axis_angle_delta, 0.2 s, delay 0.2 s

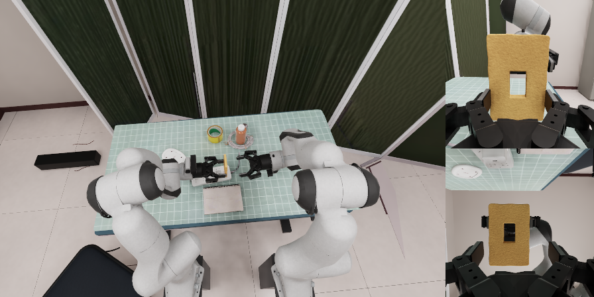R 429 -21 226, -8 98 -16, -100 -8 0, 85. L 435 55 197, 8 -100 -3, -100 -8 1, 67. Camera -98 39 1238, 53 2 -85, -1 -100 -3

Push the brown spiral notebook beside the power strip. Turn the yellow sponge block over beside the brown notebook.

right position: 0.7 0.4 1.3; rotation: 1.00 0.04 -0.04 5.1
left position: 0.1 -0.2 0.4; rotation: -1.00 -0.02 0.08 0.8; gripper: 2.7
